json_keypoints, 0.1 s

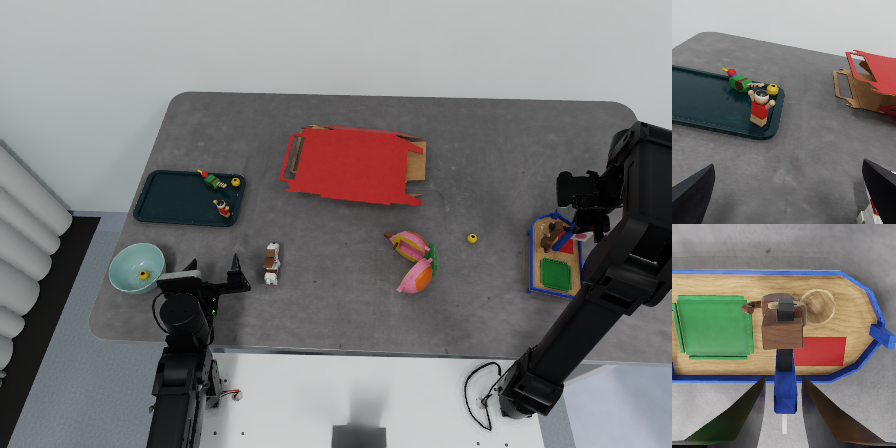R 333 -462 129, 0 -1 -100, 97 -23 0, 20. L 239 304 109, 97 1 -24, 6 -98 18, 88. Camera -137 34 872, 53 2 -85, 3 -100 -1
{"right": {"points": [333.4, -461.0, 248.6, 313.5, -457.4, 128.6, 352.5, -466.4, 128.6]}, "left": {"points": [122.6, 302.4, 137.9, 242.1, 250.7, 119.2, 236.1, 356.5, 99.4]}}

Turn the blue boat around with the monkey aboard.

{"right": {"points": [332.9, -461.7, 248.8, 323.4, -459.6, 128.8, 342.9, -464.1, 128.8]}, "left": {"points": [122.6, 302.4, 137.8, 242.1, 250.7, 119.1, 236.1, 356.5, 99.3]}}
